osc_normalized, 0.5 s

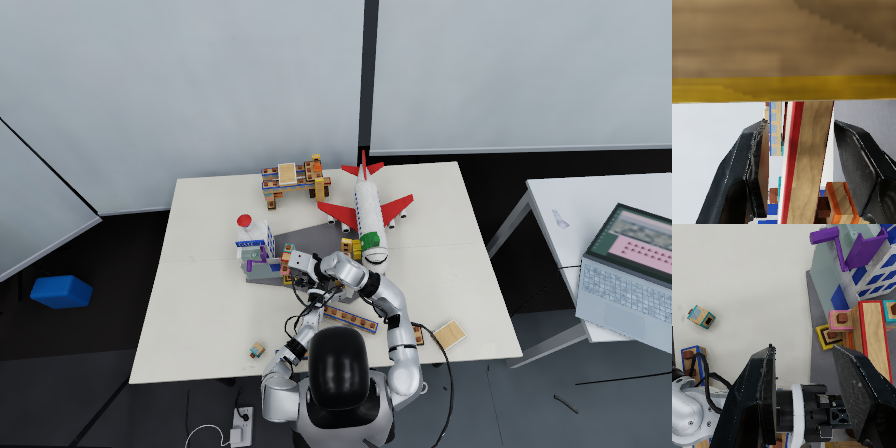R 322 101 223, 19 68 -71, 96 -27 -1, 36. L 405 27 97, 96 -27 -2, -2 1 -100, 41. Camera -83 6 1153, 52 -3 -85, -9 -100 -2

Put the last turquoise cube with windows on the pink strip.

[0.000, 0.000, 0.000, 0.000, 0.000, 0.000, 0.09, -0.293, 0.107, 0.095, -0.095, 0.070, -0.022, -0.06]
